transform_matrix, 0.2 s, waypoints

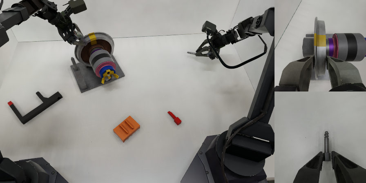R 504 -381 50, 30 59 -75, 89 -46 0, 12. L 516 125 182, 14 -47 -87, -95 -30 1, 23. Camera -119 -3 715, 56 -8 -83, -15 -99 -1
right matrix: 0.347 0.888 0.301 0.504 0.666 -0.460 0.588 -0.381 0.660 -0.004 -0.751 0.050; gripper: 0.012
left matrix: 0.264 -0.954 0.139 0.516 -0.831 -0.299 -0.469 0.125 0.489 0.009 -0.872 0.182; gripper: 0.023

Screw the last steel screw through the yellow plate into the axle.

right matrix: 0.347 0.888 0.301 0.505 0.667 -0.459 0.587 -0.380 0.659 -0.003 -0.752 0.050; gripper: 0.000
left matrix: 0.256 -0.957 0.138 0.515 -0.833 -0.290 -0.472 0.125 0.491 0.006 -0.871 0.182; gripper: 0.001
